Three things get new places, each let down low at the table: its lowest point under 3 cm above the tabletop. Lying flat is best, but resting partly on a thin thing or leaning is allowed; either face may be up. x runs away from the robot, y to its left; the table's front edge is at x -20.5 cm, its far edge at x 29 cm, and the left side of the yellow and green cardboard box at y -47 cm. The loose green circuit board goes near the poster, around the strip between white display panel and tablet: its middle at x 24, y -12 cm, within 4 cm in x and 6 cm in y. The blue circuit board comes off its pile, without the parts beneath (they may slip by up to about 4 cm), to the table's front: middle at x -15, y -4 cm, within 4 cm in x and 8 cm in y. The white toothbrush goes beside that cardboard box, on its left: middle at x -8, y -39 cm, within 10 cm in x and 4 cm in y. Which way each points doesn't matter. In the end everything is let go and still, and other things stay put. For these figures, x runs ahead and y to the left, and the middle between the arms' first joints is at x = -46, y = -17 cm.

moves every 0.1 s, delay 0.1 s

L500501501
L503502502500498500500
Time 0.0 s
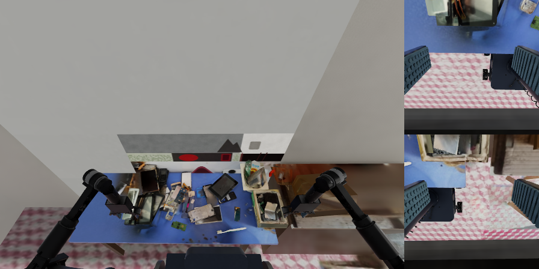C546 R611760343499600501600501502086 L394762344499600501600501500085

L505504504500495501500
L507506506500494501500
L509509508500492501500
L511511510500490502500
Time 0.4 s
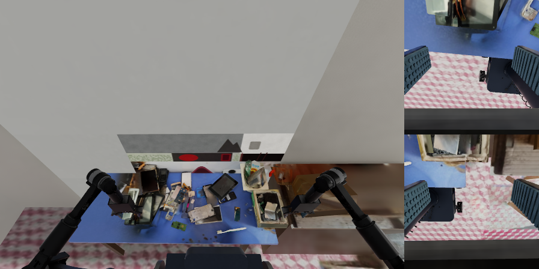C546 R611760343498600501600501502086 L396764346497600501599502510085

L514513511500489502500
L516515511500487502500
L519517511501486502500
L521519511501486501500
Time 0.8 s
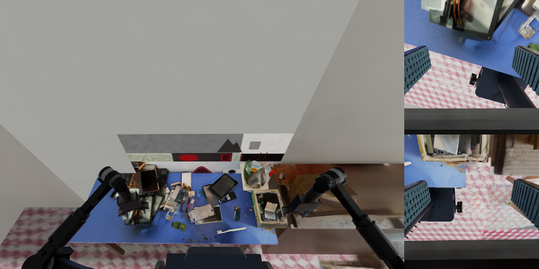C546 R611760343498600501600501502086 L402770351494600501595505531085

L524521510501485501500
L526523509501484501500
L529524508501485500500
L531525506501485500500
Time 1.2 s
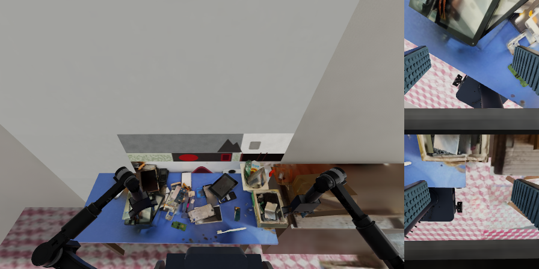C546 R611760343498600501600501502086 L411780355493600501583505555085

L533525504501484500500
L534525502501484499500
L535525500501486498500
L536524498500486498500
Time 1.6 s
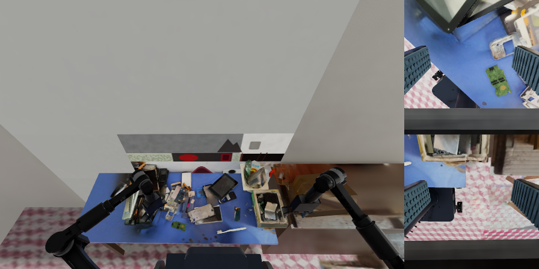C546 R611760343498600501600501502086 L425791357493600501566503575085

L536523496500486498500
L535522494500487498500
L533520493500488498500
L531517493500490498500
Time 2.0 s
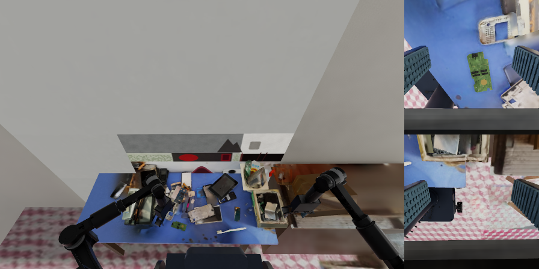C546 R611760343498600501600501502086 L439801356496600501547501588085

L528515492500491498500
L525513492500492498500
L520510493499495498500
L515506495499497499500
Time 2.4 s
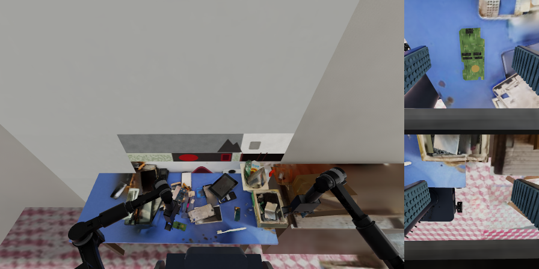C546 R611760343498600501600501502086 L449807353499600501533500594085

L510503497500498499500
L505501498
L502500499
hold
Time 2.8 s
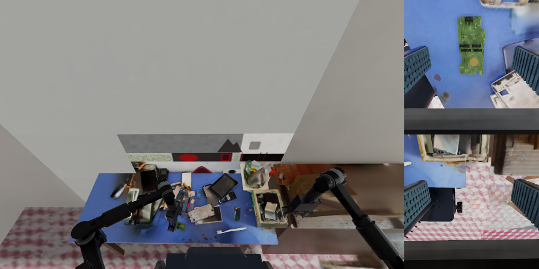C546 R611760343498600501600501502086 L452809352500600500530500595085

L502500499
L502500499
L502499499
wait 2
L500504500500500500470
L500508500500500500470
L500508500500500500479
L500507500
L500507500500500500506
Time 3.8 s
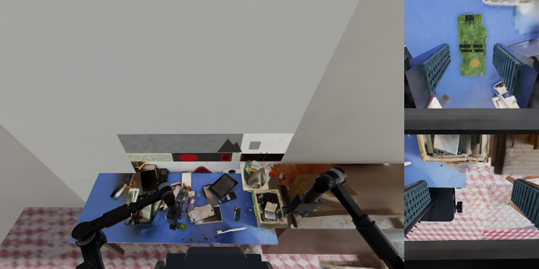C546 R611760343498600501600501502086 L452811352500600500530500595050

L500506500
L500505500
L500505500
L500504500
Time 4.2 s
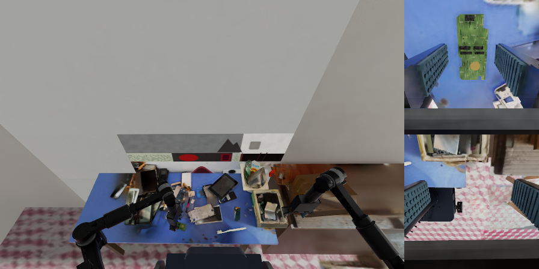C546 R611760343498600501600501502086 L452814352500600500530500595053

L500504500
L500504500
L500503500
L500503500
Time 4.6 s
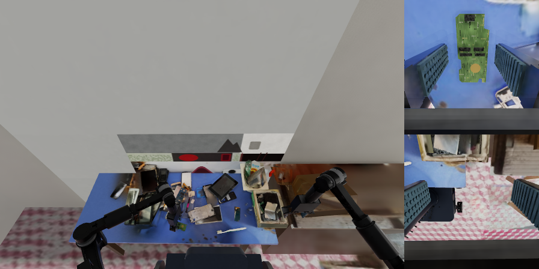C546 R611760343498600501600501502086 L452815352500600500530500595053

L500502501
L500502500
L500502500
L500502500
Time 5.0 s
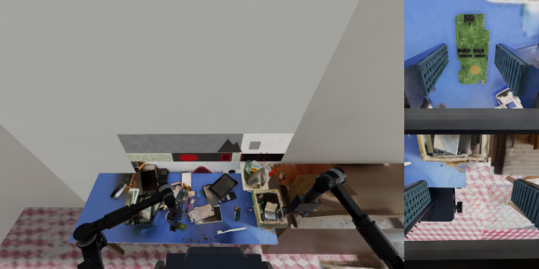C546 R611760343498600501600501502086 L452817352500600500530500595053

L500502500
L501502500
L500502500
L500503500
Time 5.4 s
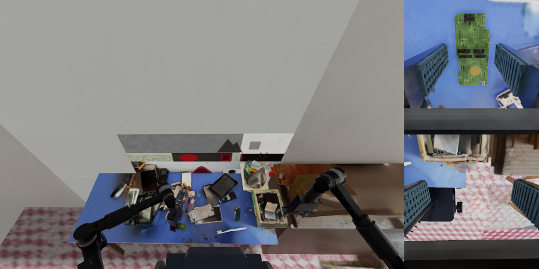C546 R611760343498600501600501502086 L452817352500600500530500595053

L500503501
L500502500
L500502500
hold
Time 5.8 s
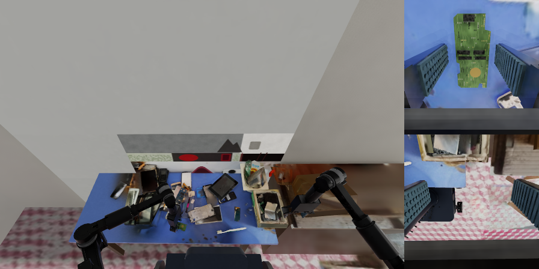C546 R611760343498600501600501502086 L452819352500600500530500595053

hold
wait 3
L500503501
L499505501499500501500
L499505501
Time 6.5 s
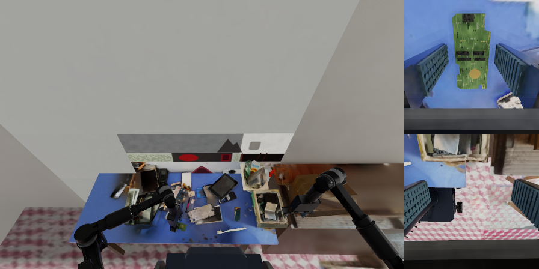C546 R611760343498600501600501502086 L452820352500600500530500595053

L500504500
L500502500500500500495
L500501500500500500495
L500500500500500500495
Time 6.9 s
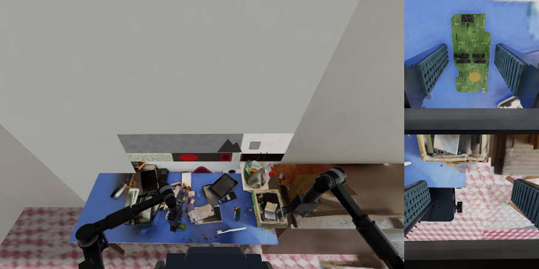C546 R611760343498600501600501502086 L452821352499600499530501595051

L500500500500500500491
L500500500500500500491
L500500500500500500491
L500500500500500500491
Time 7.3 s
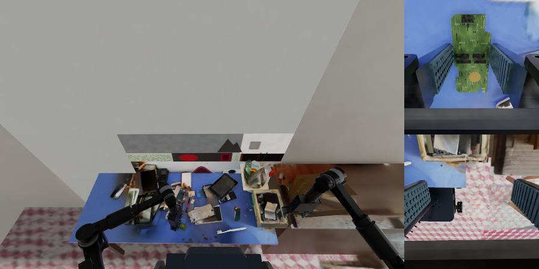C546 R611760343498600501600501502086 L452821353499600500530500595041

L500500500500500500495
L500500499500500500495
L500499499502500505495
L500497500504500511506
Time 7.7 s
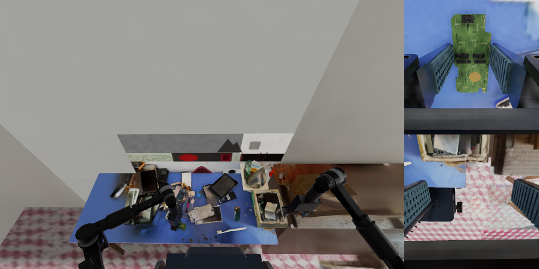C546 R611760343498600501600501502086 L452821353498600500530500595041

L501497500504501514500
L502497499504501515500
L502493499503501509500
L502489499
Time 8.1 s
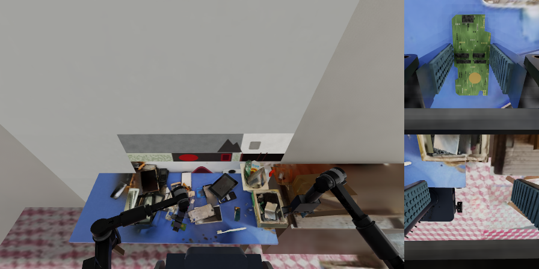C546 R611760343498600501600501502086 L452819352479598506530501595041

L500488500
L500488501
L500488501
L499487500
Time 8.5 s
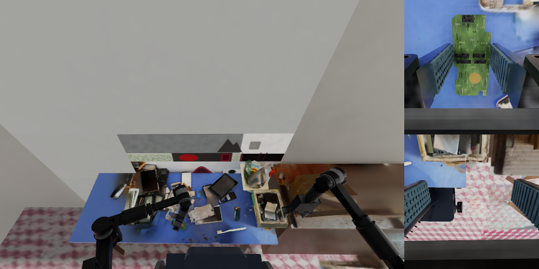C546 R611760343498600501600501502086 L452815353478597507531501595041

L499487500
L500488500
L500488500
L500488501
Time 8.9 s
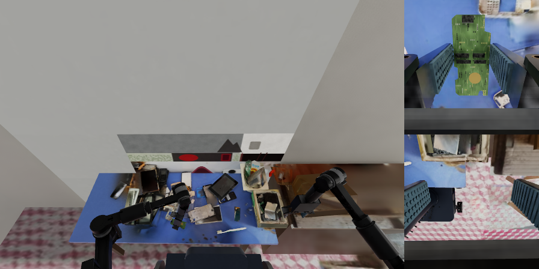C546 R611760343498600501600501502086 L452809352478597507531501595041

L500488501
L499487500
L499487500
L500488501
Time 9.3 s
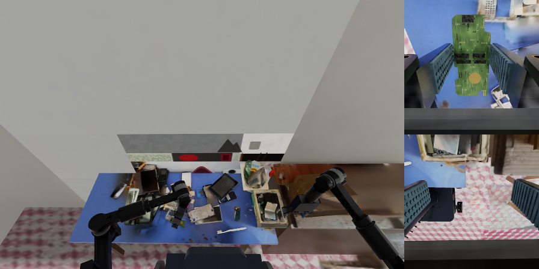C546 R611760343498600501600501502086 L452804353478597507531501595041

L500488500
L500488500
L500488500
L499487500
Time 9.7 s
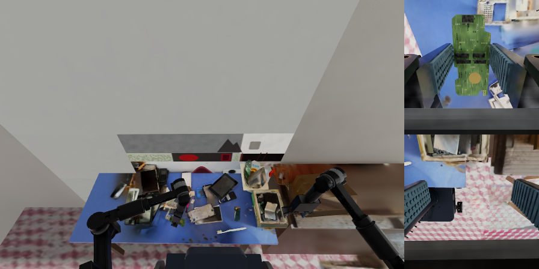C546 R611760343498600501600501502086 L452799353478597507531501595041

L499487501
L500488501
L500493500
hold
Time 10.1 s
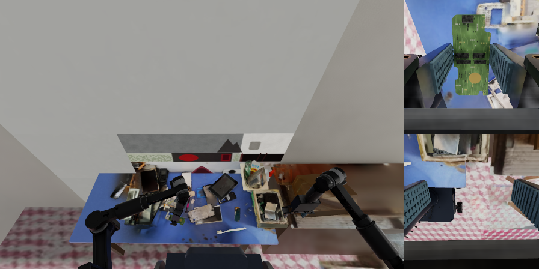C546 R611760343498600501600501502086 L452794353478597507530500595041

hold
hold
L503501503500500499500
L511504513501500497500
L521508527502500494500
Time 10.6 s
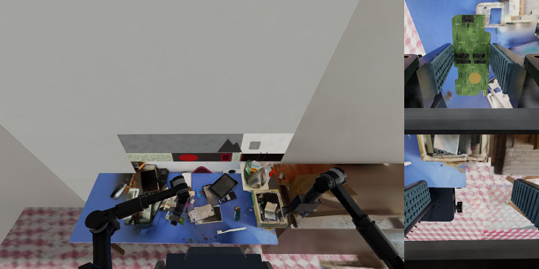C546 R611760343498600501600501502086 L453794354479598507530500595041

L530511540503501492500
L535513550504501491500
L538513559506500490500
L537513566508500490500
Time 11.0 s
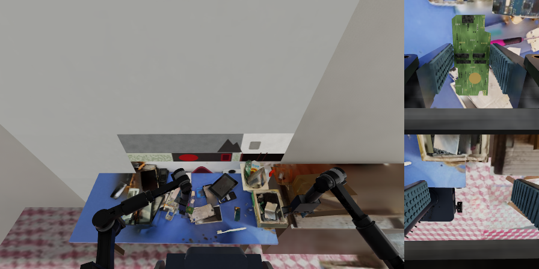C546 R611760343498600501600501502086 L466799373492599512531491595041

L534513570509501490500
L529512571510501491500
L522509570511501493500
L516507566511501495500
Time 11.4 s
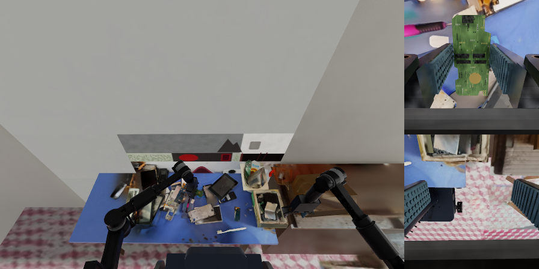C546 R611760343498600501600501502086 L480804404506596527530473591041

L509506560511500496500
L504504551510501497500
L501502541509501499500
L500502529506500500500
